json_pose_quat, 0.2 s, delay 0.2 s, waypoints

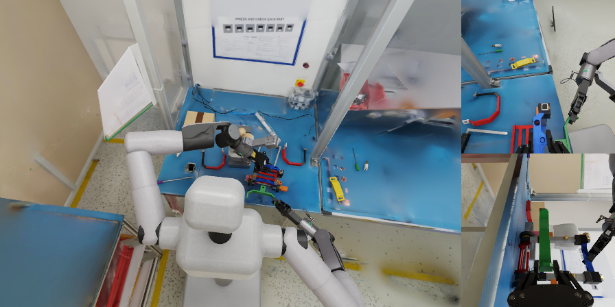R 233 -219 76, 65 76 -1, 2 0 100, 23. L 339 -175 200, -8 -70 -71, -99 15 -3, 22. Camera -199 -34 1173, 52 3 -85, 7 -100 1
{"right": {"position": [0.233, -0.219, 0.076], "rotation": [0.237, 0.251, 0.666, 0.661], "gripper": 0.023}, "left": {"position": [0.339, -0.175, 0.200], "rotation": [0.278, 0.599, -0.705, 0.258], "gripper": 0.022}}

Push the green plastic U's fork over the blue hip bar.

{"right": {"position": [0.244, -0.221, 0.073], "rotation": [0.238, 0.251, 0.666, 0.661], "gripper": 0.000}, "left": {"position": [0.340, -0.175, 0.199], "rotation": [0.278, 0.600, -0.704, 0.257], "gripper": 0.000}}
